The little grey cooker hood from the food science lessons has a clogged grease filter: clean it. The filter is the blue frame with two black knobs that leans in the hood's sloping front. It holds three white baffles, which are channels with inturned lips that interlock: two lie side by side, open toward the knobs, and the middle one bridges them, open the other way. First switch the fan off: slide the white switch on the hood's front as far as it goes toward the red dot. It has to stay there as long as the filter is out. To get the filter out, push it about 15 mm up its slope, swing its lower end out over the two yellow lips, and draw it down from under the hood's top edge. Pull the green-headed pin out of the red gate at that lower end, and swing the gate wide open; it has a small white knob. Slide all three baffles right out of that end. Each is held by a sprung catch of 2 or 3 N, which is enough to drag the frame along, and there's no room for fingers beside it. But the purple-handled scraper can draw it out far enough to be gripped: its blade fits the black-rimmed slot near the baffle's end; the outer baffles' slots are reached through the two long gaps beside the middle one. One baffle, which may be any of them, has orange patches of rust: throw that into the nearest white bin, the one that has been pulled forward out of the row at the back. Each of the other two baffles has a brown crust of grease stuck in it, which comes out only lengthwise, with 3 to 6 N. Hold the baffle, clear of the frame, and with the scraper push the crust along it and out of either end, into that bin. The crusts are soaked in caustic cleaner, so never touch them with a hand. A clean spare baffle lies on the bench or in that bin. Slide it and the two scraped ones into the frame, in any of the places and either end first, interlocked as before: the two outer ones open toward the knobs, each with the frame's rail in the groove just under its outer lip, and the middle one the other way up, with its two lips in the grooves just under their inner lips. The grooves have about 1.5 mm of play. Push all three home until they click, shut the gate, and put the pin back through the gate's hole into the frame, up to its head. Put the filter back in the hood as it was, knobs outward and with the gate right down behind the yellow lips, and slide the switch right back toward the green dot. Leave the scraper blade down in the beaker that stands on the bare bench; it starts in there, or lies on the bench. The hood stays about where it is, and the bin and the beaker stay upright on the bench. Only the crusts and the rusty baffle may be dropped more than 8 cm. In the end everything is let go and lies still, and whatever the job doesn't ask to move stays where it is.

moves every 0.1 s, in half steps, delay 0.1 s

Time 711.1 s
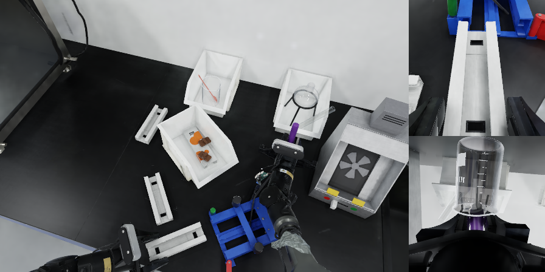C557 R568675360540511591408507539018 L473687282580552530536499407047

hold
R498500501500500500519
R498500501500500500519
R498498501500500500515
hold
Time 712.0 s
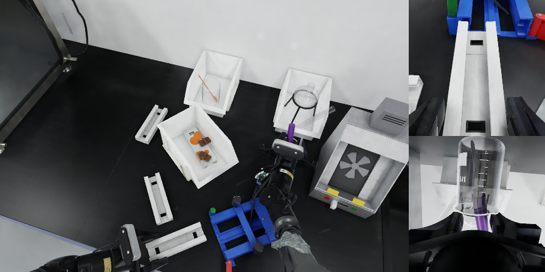C557 R568675360540511591408507540035 L473687282580552530536499407047

R477474451
R474466441
R480444441493488498513
R493434441480480498513
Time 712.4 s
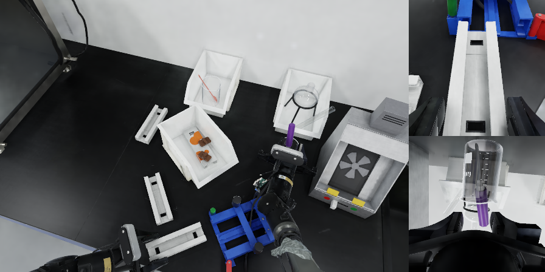C557 R565671352539513591408509539041 L473687282580552530536499407047

R505438439472472497507
R513450439465470495500
R515468430461468492500
R510482423460466492500
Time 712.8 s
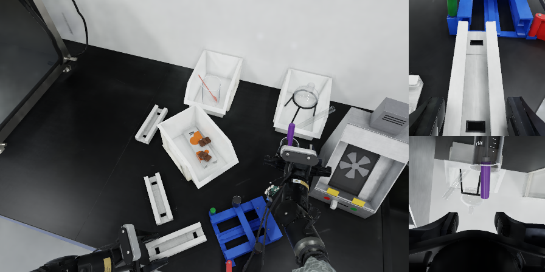C557 R565659344527523593404513525048 L473687282580552530536499407047

R506498441469476496500
R503506438471478495500
R499512429469478496500
R500514430470480497500
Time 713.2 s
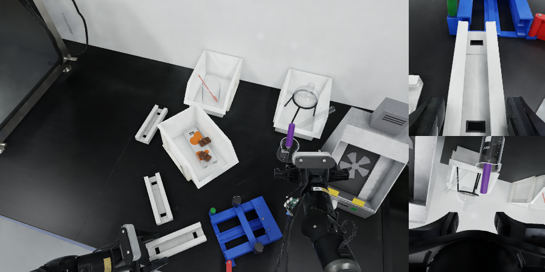C557 R565653333514535592402520507048 L473687282580552530536499407047

R500516424470480499500
R498520418470478499500
R494526413470478499500
R492530412471478501500
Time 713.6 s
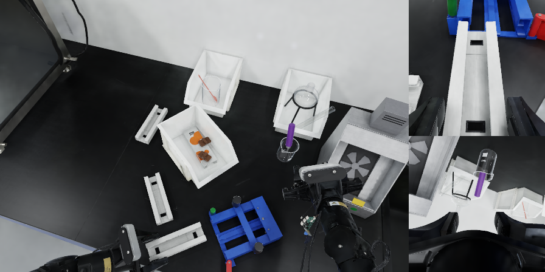C557 R565650321505546589404526492048 L473687282580552530536499407047

R489532411470480504500
R486538408468480504500
R489540434473486507500
R484546434471486508500
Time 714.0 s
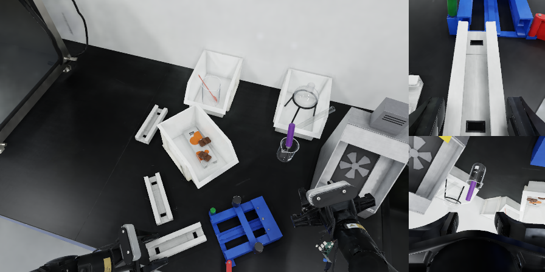C557 R564647305497555583407529477048 L473687282580552530536499407047

R482552428469484508500
R480554414466480507500
R471566413463474508500
R463576415461470509500
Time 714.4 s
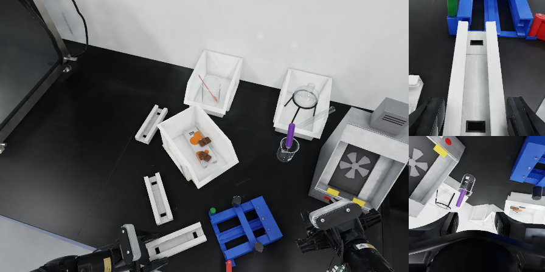C557 R562648295492562578410529467048 L473687282580552530536499407047

R467574437466476511500
R462578449465472514500
R456584456463466516500
R446592463462458519500
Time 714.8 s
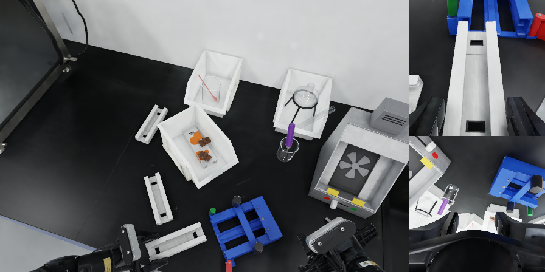C557 R559653285483571569418528451048 L473687282580552530536499407047

R437600470462456525500
R432598478465454528500
R431588483470456531500
R443566487475468532500
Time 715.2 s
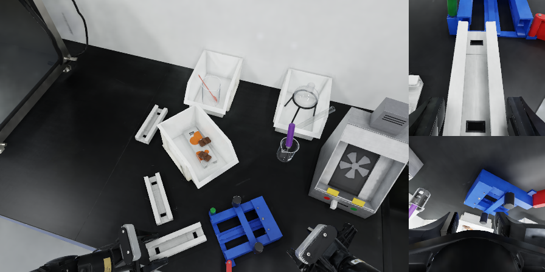C557 R552664281467579552434520428048 L473687282580552530536499407047

R445556487477470533500
R444550485480472534500
R443548481480470534500
R448540484480478534500
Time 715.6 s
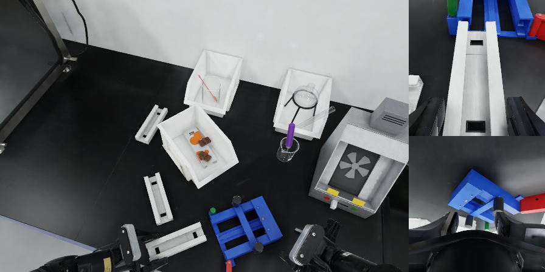C557 R549668281458579546443517420048 L473687282580552530536499407047

R450534483480480534500
R452532482480482534500
R451530480482480535500
R449528479482480535500
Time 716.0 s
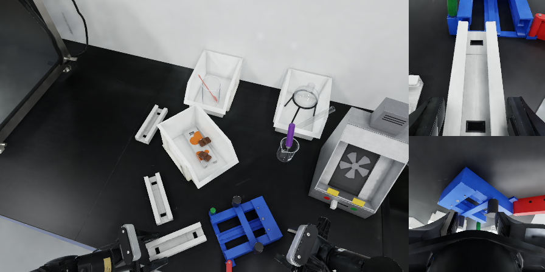C557 R547671281452578540451514414048 L473687282580552530536499407047

R449526479483480537500
R451524478480482536500
R455520479480488534500
R459514478481492532500
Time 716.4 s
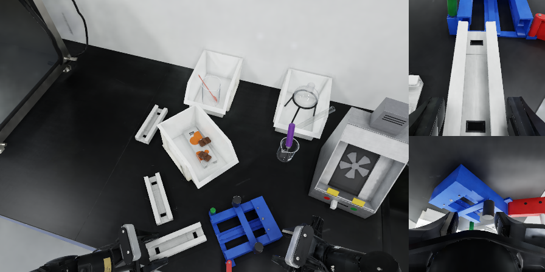C557 R544674281447577535458512410048 L473687282580552530536499407047

R461512479481496532500
R461510479481496532500
R461510479481496532500
R461512477481496532500
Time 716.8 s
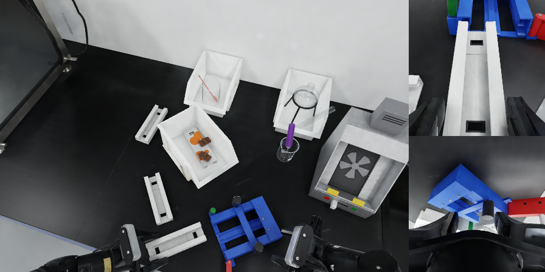C557 R544674281445576535458511410048 L473687282580552530536499407047

R464508480484496527500
R470502480488496521500
R477500482491494516500
R484498484495496510500
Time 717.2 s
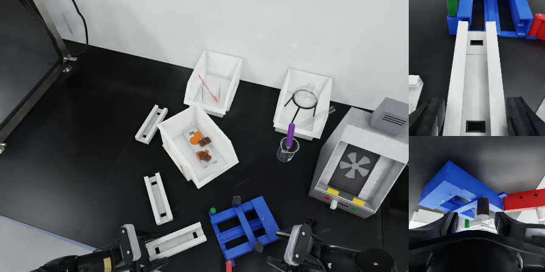C557 R541675280439573531457503410048 L473687282580552530536499407047

R492498490497496505500
R496500495
hold
hold
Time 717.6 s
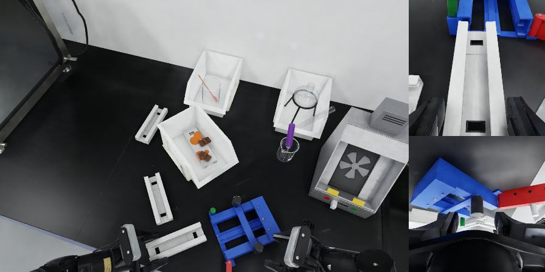C557 R539675279436571529459500409048 L473687282580552530536499407047

hold
R487512504
R478524509
R473532513
R475530515
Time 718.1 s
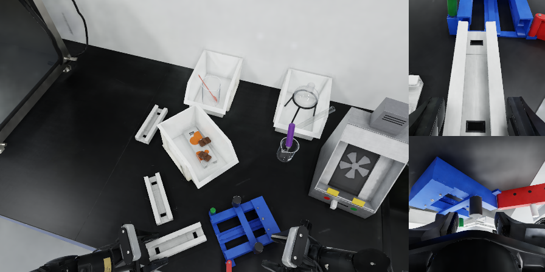C557 R537678279435570528460499409048 L473687282580552530536499407047

R479524513
R483520512
R485520511
R487518511
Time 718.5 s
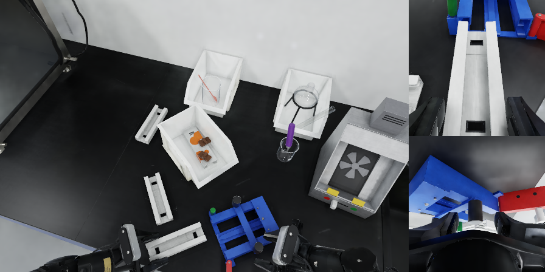C557 R534681280435570528459499409048 L473687282580552530536499407047

R489518510
R488516508
R490514508
R491510505
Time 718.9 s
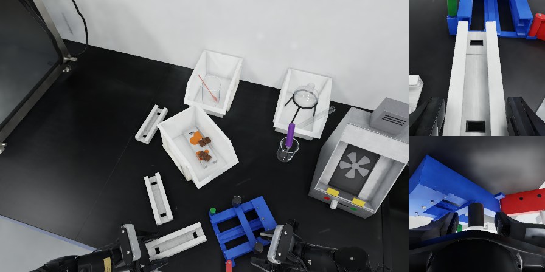C557 R533683281435570528459499409048 L473687282580552530536499407047

R495506504
R497504503
R499504503
R499504503
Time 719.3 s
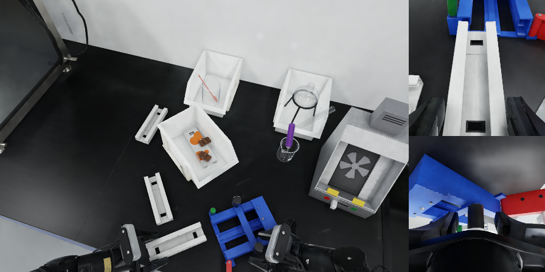C557 R532683282435570528459499409048 L473687282580552530536499407047

hold
hold
R500500500500500500460 L507512502
R500500500500500500460 L511520503
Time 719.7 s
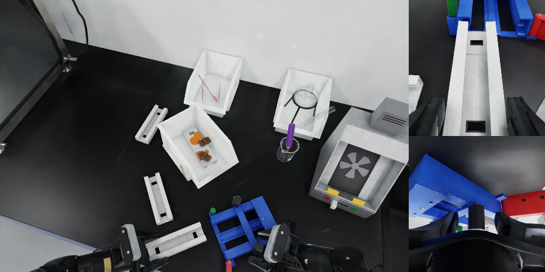C557 R532684282436571529459500409034 L473687282579553530536499407047

R500500500500500500466 L516522505
R500500500500500500479 L516514505
R500500500500500500479 L515510506
R500502500500500500479 L515506506
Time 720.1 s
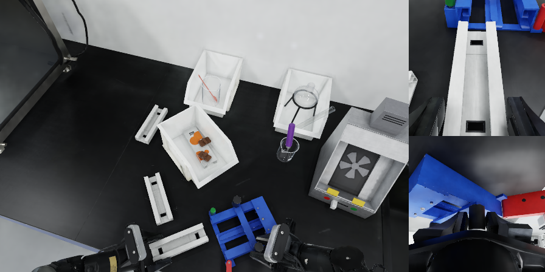C557 R532684282436571529459500409022 L475691283578554530537499407047

L514506504
R500504500 L516506503
L514504504
L511498503
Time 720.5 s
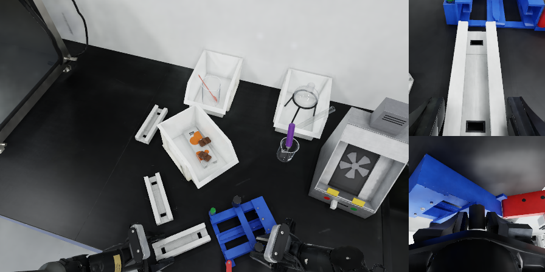C557 R532684282436571529459500409022 L476694284578554530537499407047

L507492502
L506490498
L506492498
L506492498
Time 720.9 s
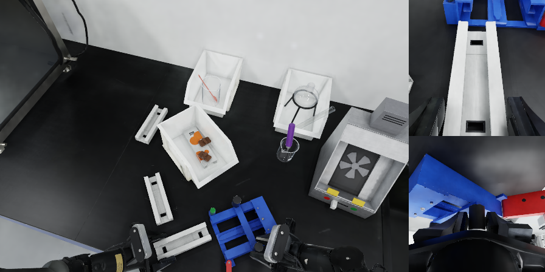C557 R532684282436571529459500409022 L477694284578554531537499407047

L506492498
L503494497
L501496497
hold
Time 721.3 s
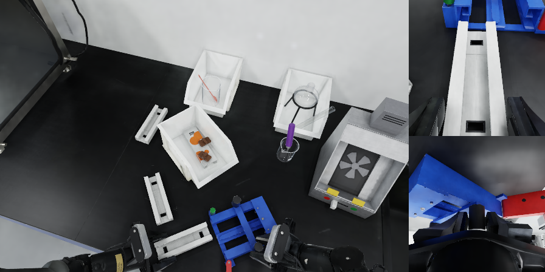C557 R532684282435571529459500409022 L477693284579553530536499407047

hold
L507496502
L510496505501502502490
L513494506
L511498509501502502490
L511500509
L511500509499502504490
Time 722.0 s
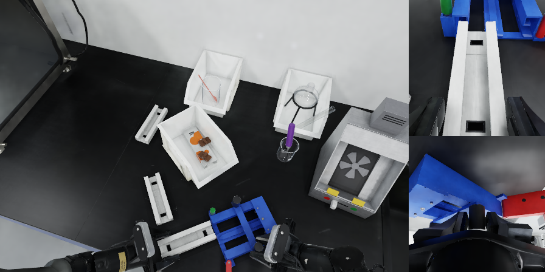C557 R532684282435571529459500409022 L480692285580551530535500406047

L506506504497502505490
L503506501
L498506501
L498506501
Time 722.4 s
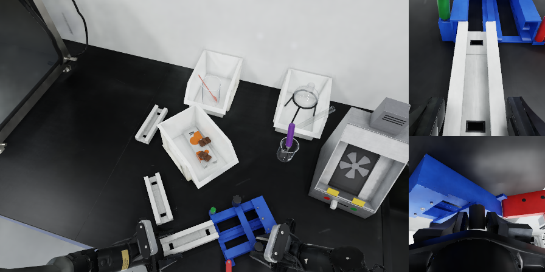C557 R532684282436571529458500409022 L481691286581552529533500406047

L497508503
L497506503
L496506501
L496506501
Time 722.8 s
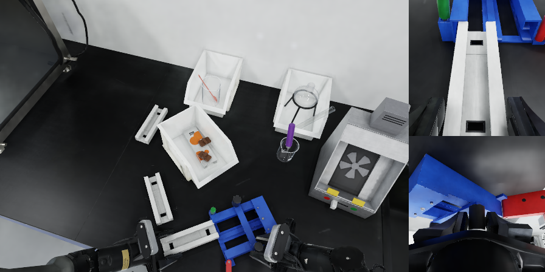C557 R532684282436571529458500409022 L481692286580552529534500406047

L498504501
hold
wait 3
L499504504
L498510507
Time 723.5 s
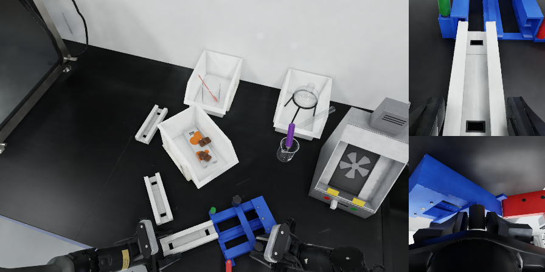C557 R532684282436571529458500409022 L481692286580553528534500406047

L499512511
L499510511
L497508509
L496508506
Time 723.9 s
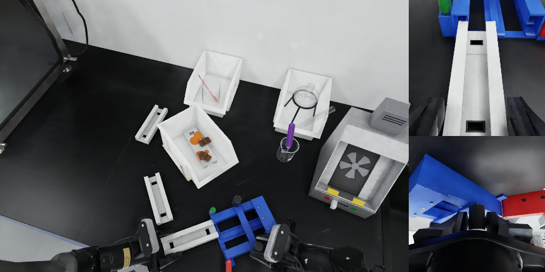C557 R532684282436571530458500409022 L481694287580553528533500406047

L497506503
L497506503
L497506503
L497506503
L497506503
L497504503
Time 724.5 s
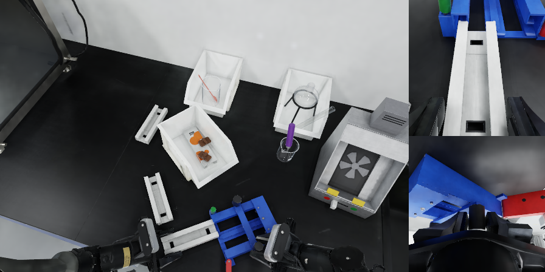C557 R532684283436571530458500409022 L481694287581552528533500405047

L496504501
L496504501
L496504501
L496504501
L496502501
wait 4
L496502501
L494502502
L496502501
hold
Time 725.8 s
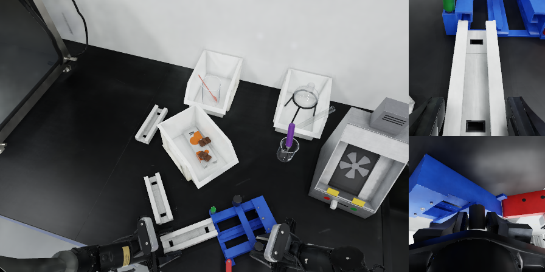C557 R532684283436571530458500409022 L481694288580553529534500406047

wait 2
L509498501
L518494503
L529492505
L537490509
L539490510
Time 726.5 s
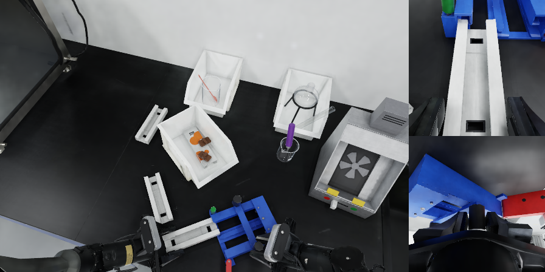C557 R532684283436571530458500409022 L483694289580554528534500406047

L539490508
L532490506
L527488506
L525488504
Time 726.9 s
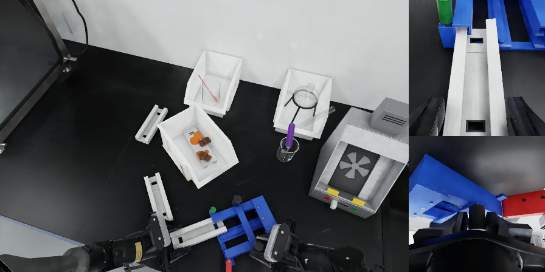C557 R532684283436571530458500409022 L488694290579554528534500406047

L527488504
L527488504
L522488503
L515490501
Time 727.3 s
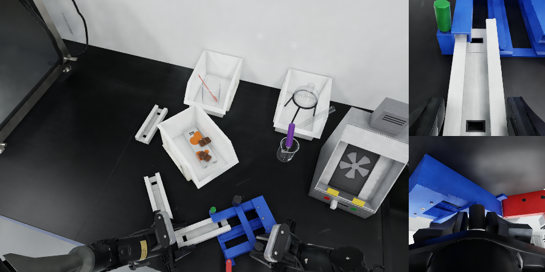C557 R532684283436570530458500409022 L490694291579555528534500406047

L512494498
L509494497
L509494497
L508494497
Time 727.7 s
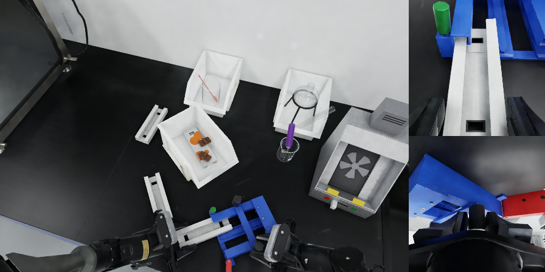C557 R532684283436570530458500409022 L491694291579554529534500406047

L508492497
L507492496
L507492496
L508494497
L506494498
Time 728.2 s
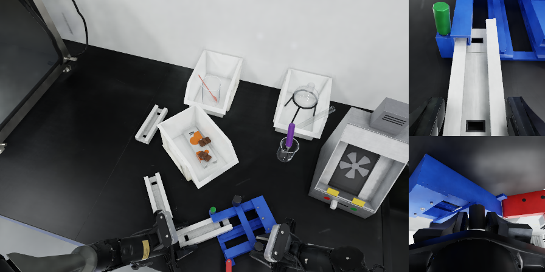C557 R532684283436570530458500409022 L491694291579554529534500406047

L505494496
L505494496
L504494499
L503494497
L504494499
L504496499
L504496499
L504496499
L504496499
L504496499
L504496499
L504496499
L502496499
L502496499
L502496499
L502496499
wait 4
L502498499500500500514
L502498499500500500510
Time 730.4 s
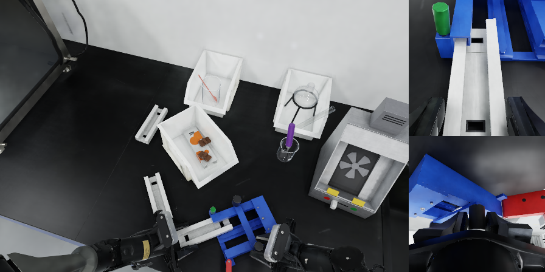C557 R532684283436570530458500409022 L491694291579554529535500406048

L502498499500500500508
L495502504
L492504507
L492504507
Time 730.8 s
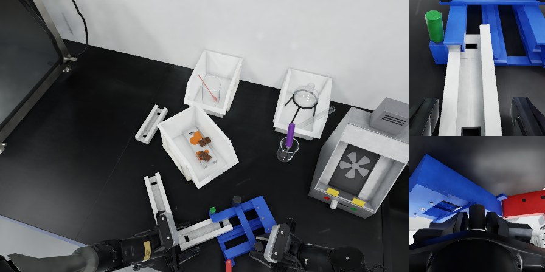C557 R532684282435570530458500409022 L493693290580553528532500405057

L470510497
L453514490
L444518483499500503500
L461512484
